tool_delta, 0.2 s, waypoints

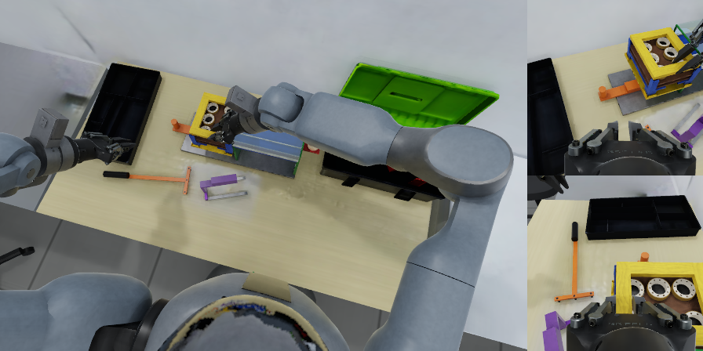R -150 786 379, -64 76 15, 24 2 97, 22. L -345 716 320, 33 82 47, 82 -1 -57, 15. Camera 948, 0 95 31, 100 0 0

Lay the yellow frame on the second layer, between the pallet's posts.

R496500498500500500478 L500500500500500500499
